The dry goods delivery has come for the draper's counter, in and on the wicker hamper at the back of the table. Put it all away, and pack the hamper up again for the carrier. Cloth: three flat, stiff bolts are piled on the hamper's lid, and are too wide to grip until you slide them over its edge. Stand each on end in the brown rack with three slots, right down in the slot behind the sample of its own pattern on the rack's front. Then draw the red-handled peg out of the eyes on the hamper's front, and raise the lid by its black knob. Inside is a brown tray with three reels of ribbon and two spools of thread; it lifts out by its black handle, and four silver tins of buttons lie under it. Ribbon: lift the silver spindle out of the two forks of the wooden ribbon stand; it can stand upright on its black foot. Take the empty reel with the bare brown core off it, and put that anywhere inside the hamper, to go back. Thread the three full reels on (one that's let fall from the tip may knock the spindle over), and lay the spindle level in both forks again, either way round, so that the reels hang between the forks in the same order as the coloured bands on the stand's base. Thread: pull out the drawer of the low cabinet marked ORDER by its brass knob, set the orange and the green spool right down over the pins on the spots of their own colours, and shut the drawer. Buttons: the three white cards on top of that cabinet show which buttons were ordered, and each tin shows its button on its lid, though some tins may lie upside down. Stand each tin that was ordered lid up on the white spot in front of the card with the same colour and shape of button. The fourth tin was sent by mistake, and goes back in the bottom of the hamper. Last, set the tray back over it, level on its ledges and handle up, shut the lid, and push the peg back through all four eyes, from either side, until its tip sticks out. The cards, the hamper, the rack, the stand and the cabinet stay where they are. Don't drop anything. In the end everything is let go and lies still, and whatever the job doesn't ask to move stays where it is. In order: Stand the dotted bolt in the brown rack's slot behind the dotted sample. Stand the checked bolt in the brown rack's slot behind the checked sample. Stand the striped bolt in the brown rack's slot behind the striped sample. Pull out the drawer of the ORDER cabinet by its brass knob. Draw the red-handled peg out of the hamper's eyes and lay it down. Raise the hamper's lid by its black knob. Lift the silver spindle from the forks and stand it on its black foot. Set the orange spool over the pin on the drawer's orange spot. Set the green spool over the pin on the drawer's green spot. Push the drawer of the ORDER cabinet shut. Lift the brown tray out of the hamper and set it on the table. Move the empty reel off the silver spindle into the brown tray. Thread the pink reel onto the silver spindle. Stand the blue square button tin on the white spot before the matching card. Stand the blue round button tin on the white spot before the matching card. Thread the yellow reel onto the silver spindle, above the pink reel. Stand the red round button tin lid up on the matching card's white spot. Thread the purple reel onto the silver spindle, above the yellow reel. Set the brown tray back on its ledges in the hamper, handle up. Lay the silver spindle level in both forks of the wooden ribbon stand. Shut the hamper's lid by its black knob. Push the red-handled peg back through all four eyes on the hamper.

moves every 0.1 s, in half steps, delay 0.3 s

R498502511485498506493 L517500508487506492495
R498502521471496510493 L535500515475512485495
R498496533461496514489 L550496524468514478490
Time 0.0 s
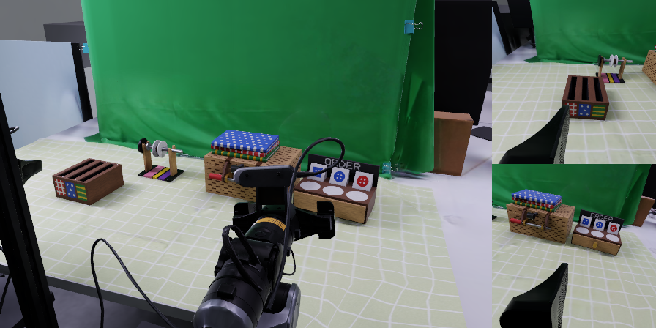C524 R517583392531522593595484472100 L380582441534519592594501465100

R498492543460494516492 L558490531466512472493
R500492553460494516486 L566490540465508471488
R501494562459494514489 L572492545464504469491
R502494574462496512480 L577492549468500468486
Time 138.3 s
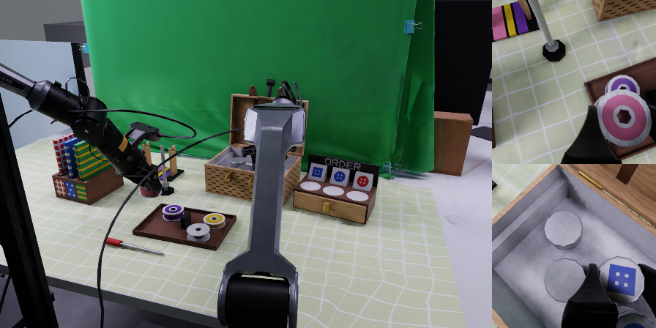C524 R509609496483583553596501529043 L444602454533584543576503436050

R487424463 L482430573504506492490
R484426462 L484432572504506492490
R512438460504516499490 L494436577504506492490
R541448457506530498490 L506444579504504492490
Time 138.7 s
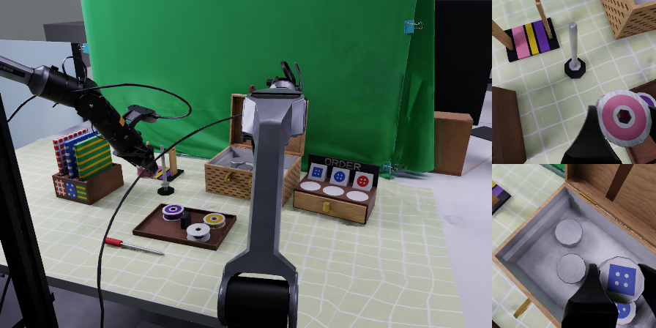C524 R509597492484583554596500528043 L440595466533584542575503434050

R546462468506530498490 L510458561504504492490
R561472475509536499490 L510468532504504492490
R572478477509542499490 L509476513505502494490
R582482471509548499490 L508478504505502494490
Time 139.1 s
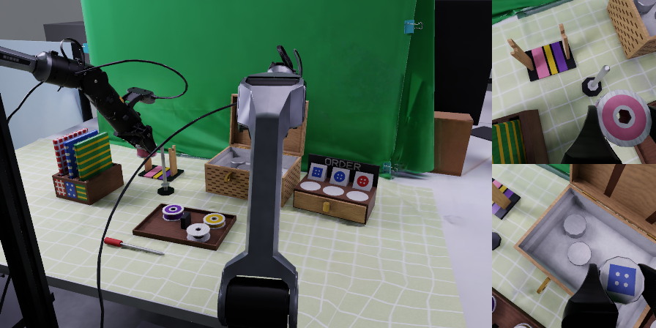C524 R509590485488583554598501520043 L438588478535584542574502433050

R586482470509550496490 L508476504505500494490
R587482467511550498490 L509476506505502494490
R585480468511550498490 L507478507507500493490
R584486467511550498490 L506480505505500494490
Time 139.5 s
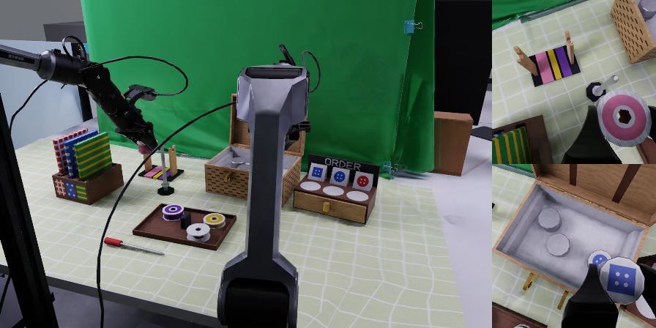C524 R518590479500584555600501498043 L438588481535584541574502433050

R582492468508550497490 L505484504505500494490
R569520477508540497490 L505484504505500494490
R553538485508528497490 L505484504504500495490
R539546493508520497490 L505486504
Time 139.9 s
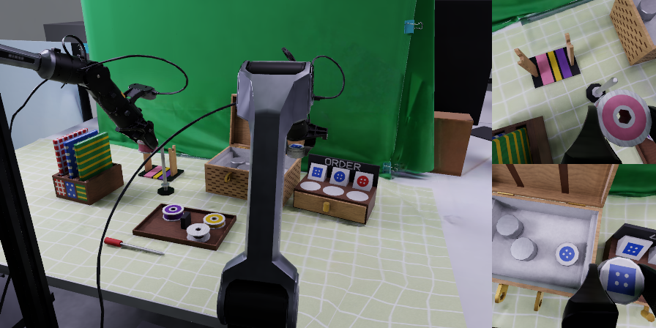C524 R530590472516584552596500471043 L438587481536584541574502433050

R527534501508512497490 L503488501
R519530506508508497490 L501488502
R515528507506504498490 L501490502
R513526508505502497490 L501494502
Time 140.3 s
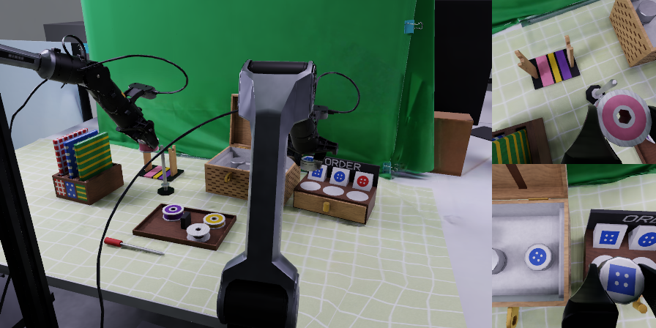C524 R537597468525583549589499455043 L438586481536583542574501433050

R513520508
R510516508
R506512508506498498490
R504510509506498498490
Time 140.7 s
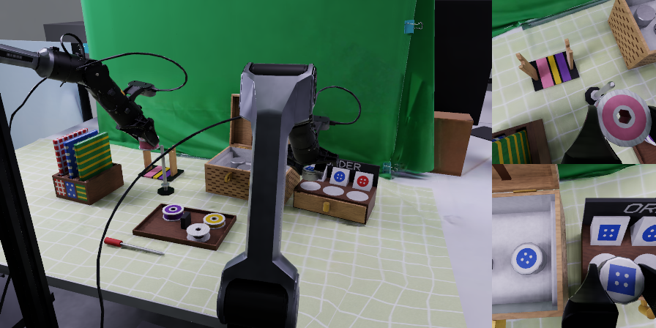C524 R538603468527583549588499452043 L439585481537582543574501433050

R502510511
R502512511
R501508509
R501504509
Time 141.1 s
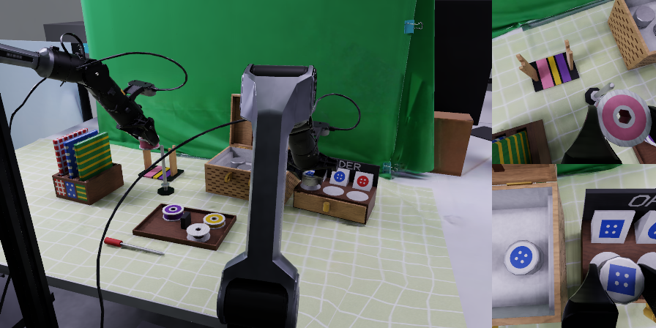C524 R538606468527583549588499452043 L439585482538582543574501433050

R500498510
R500496510
R501494509
R501494509
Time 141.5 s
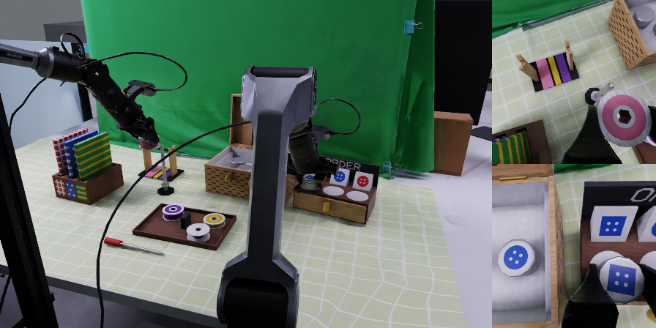C524 R539608468528583549588499452043 L439585482538582543574501433050

R500496507
R501498504
hold
hold
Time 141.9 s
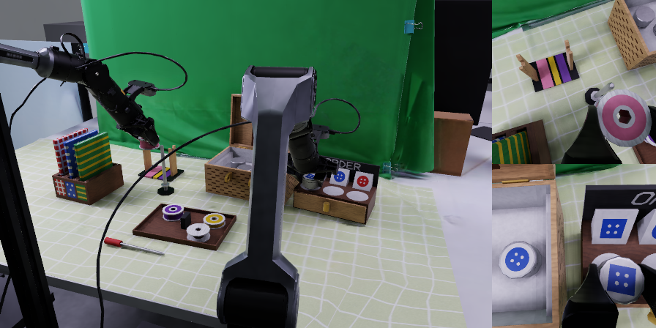C524 R539608469528582550588499452043 L439585482538582543574501433050

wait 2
R500500500500498500514 L513502513
R500500500500498500506 L526500523
L537504533
L537512533499502503490
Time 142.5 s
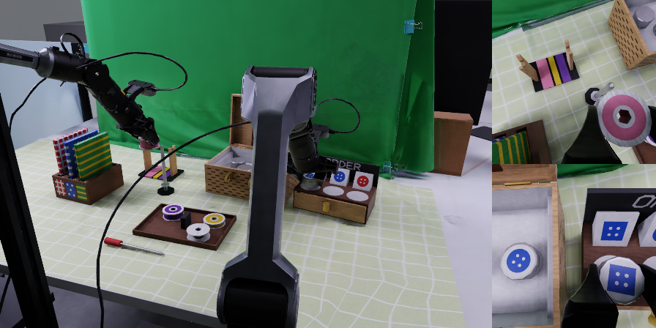C524 R539608469528581551588499453043 L439584482538582543574501433050

R499472496 L525516519
R499442496 L513516505
R502442496 L505514497
R492428503499502503500 L504512495
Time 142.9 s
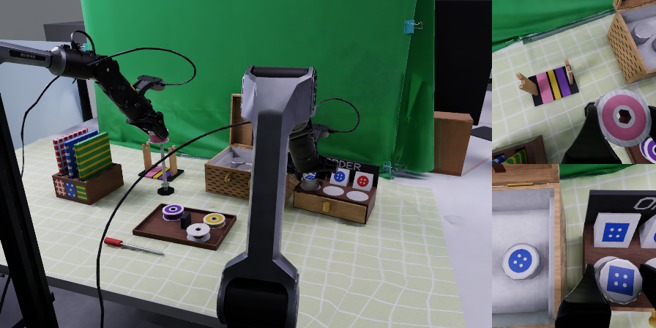C524 R539607469527581551589499454049 L444583488539581545574501433050

R482422505 L502512496
R476424504497500502500 L500508500
R455444516492500503500 L498504501
R437470529489502505500 L497500502
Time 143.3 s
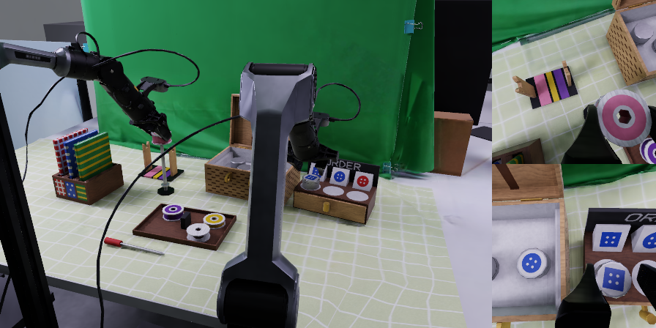C524 R538599470527582551588500453049 L445584488539581544574501432050

R432488532486504505500 L495500503
R429504531486506507500 L496504505
R429508531485506506500 L496508505
R434506531485506506500 L496512505500498500490
